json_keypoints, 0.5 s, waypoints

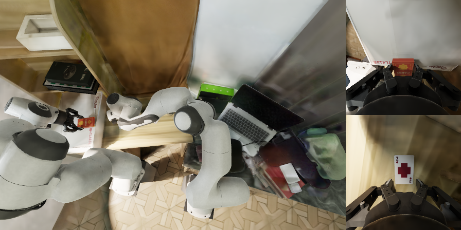R 296 352 14, -1 0 -100, 78 63 0, 72. L 168 564 168, 17 -39 -90, 91 41 0, 60. Camera -3 -39 1055, 37 9 -92, 25 -97 1
{"right": {"points": [296.4, 352.1, 133.7, 259.6, 323.1, 13.9, 331.7, 381.1, 13.5]}, "left": {"points": [147.3, 610.6, 277.0, 204.5, 580.3, 168.3, 131.5, 547.6, 168.4]}}

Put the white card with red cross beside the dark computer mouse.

{"right": {"points": [295.8, 352.7, 133.3, 274.5, 336.2, 13.4, 315.5, 369.2, 13.2]}, "left": {"points": [147.2, 610.6, 277.0, 191.8, 574.5, 168.5, 144.3, 553.4, 168.4]}}
